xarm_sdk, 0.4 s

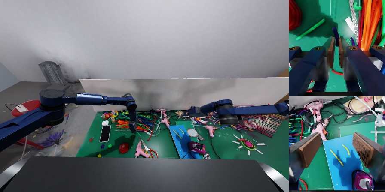R 449 -329 218, 42 11 -90, -8 -98 -16, 52. L 384 75 71, 0 0 -100, 97 -25 0, 7. Base. Camera 16 -1 822, 74 0 -67, 1 -100 1
right.set_servo_cartesian([449.0, -329.3, 218.1, -169.9, -24.1, -8.8])
right.set_gripper_position(582)
left.set_servo_cartesian([383.7, 75.0, 71.4, 179.8, 0.2, 75.7])
left.set_gripper_position(74)
base.move(0.0, 0.0, 0.0)

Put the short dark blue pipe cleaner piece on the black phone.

right.set_servo_cartesian([449.1, -329.4, 218.1, -169.9, -24.0, -8.8])
right.set_gripper_position(589)
left.set_servo_cartesian([384.9, 75.0, 78.7, 179.7, 0.2, 75.7])
left.set_gripper_position(0)
